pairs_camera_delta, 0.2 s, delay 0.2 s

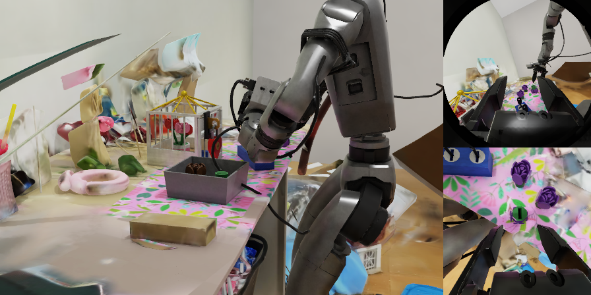R 195 -62 1536, -55 83 6, -27 -24 93, 57. L 95 -115 1254, 19 -53 83, 95 31 -2, 52. Camera 368, 0 -97 -24

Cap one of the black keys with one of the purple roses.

R: position x=-18 y=+25 z=+1 rotation rx=-0.3 ry=-1.1 rz=+0.0 grip=+1 | L: position x=+0 y=+0 z=+0 rotation rx=-0.1 ry=+0.0 rz=-0.1 grip=+1
